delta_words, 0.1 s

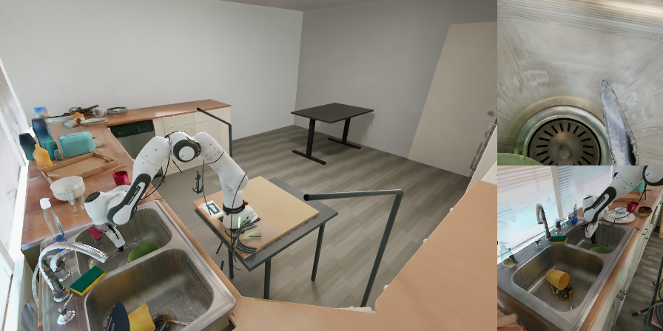R -654 912 907, 9 99 8, -74 1 67, 16. Camera 814, 0 44 90, 100 0 0

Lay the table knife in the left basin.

R right 27 up 61 near 13 cw 2 close 16
